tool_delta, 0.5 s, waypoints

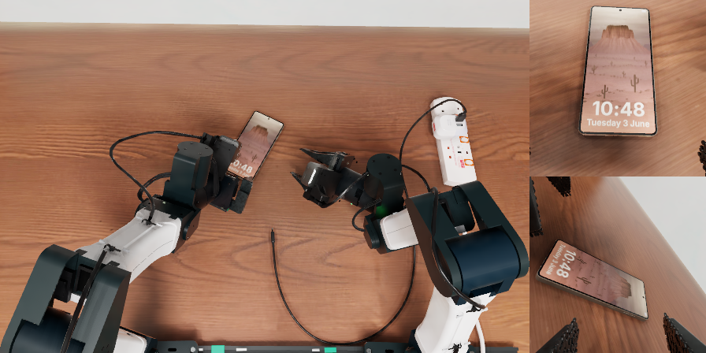R 74 812 343, -80 23 55, 32 -61 73, 53. L -75 830 334, 35 70 62, 89 -3 -46, 103. Camera 904, 0 93 36, 100 0 0

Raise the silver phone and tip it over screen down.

R505500504501502499499 L511501509501503502500
